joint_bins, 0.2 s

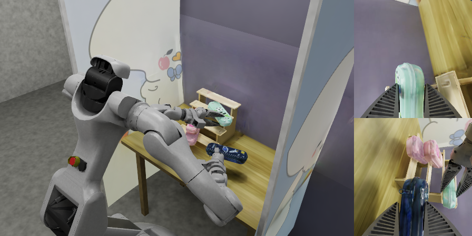R joints -53 -58 -45 -107 -46 -9 -7, 542 -113 124, 79 49 -35, 30 19 94, 47. L joints 21 32 54 -84 47 10 -11, 730 -9 196, 81 -47 -35, -30 18 -94, 48. Base. Camera -564 -754 1215, 64 52 -56, 63 -77 0

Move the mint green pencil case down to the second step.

128 128 128 128 128 128 128 77 128 128 128 128 128 128 128 84 128 128 128
